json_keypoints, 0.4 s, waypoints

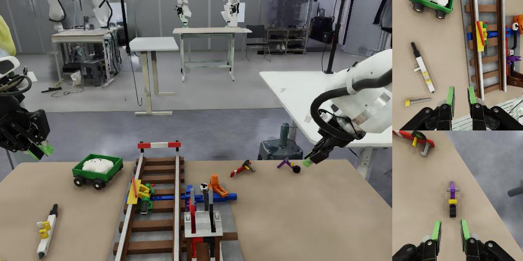R 708 -390 58, 27 48 -84, 88 -48 1, 28. L 450 316 239, 20 -40 -89, -1 -91 41, 20. Camera -108 -34 557, 90 1 -43, 1 -100 -1
{"right": {"points": [675.3, -448.0, 158.0, 686.6, -379.0, 57.5, 728.8, -402.0, 58.0]}, "left": {"points": [426.1, 364.2, 346.6, 449.7, 297.6, 247.6, 450.1, 333.8, 231.3]}}

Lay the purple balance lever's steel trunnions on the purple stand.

{"right": {"points": [691.5, -427.8, 119.3, 703.1, -358.1, 19.4, 744.9, -380.6, 19.9]}, "left": {"points": [426.2, 364.2, 346.6, 449.6, 297.5, 247.6, 450.1, 333.8, 231.3]}}
